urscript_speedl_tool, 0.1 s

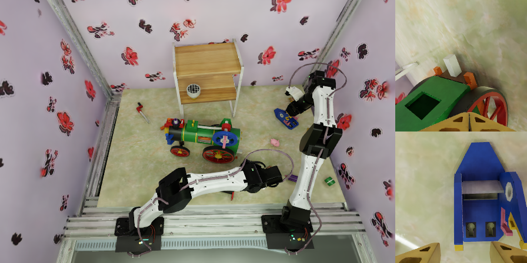R 454 847 635, -14 96 23, 84 0 54, 35. L 179 844 343, 5 75 66, -45 61 -65, 0. Camera 961, -2 85 53, 100 2 0

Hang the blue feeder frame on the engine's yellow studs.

speedl(in_tool([-0.002, 0.003, -0.003, 0.00, 0.00, 0.00]), a=5) # right
rq_move(157) # right
speedl(in_tool([0.000, 0.000, 0.000, 0.00, 0.00, 0.00]), a=5) # left
rq_move(255) # left
